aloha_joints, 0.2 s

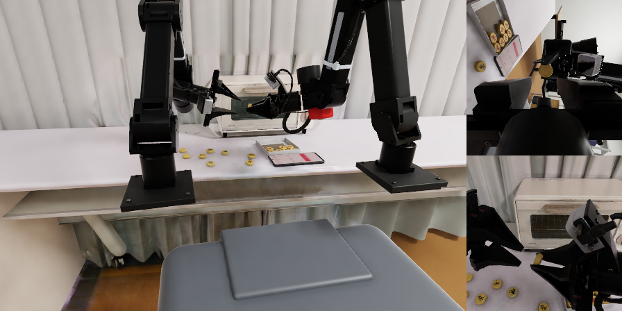R joints 18 108 28 65 -51 -14, 311 3 155, 32 93 -19, -95 33 -1, 25. L joints -8 132 89 -85 71 -137, 322 46 164, -31 -93 -22, -7 -21 97, 39. Camera -470 174 352, 91 -14 -40, -15 -99 0
[-0.147, 2.311, 1.555, -1.489, 1.235, -2.393, 0.46, 0.317, 1.893, 0.490, 1.130, -0.890, -0.242, 0.29]

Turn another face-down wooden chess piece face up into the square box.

[-0.111, 2.323, 1.644, -1.525, 1.006, -2.181, 0.47, 0.306, 1.834, 0.471, 0.976, -0.814, -0.557, 0.17]
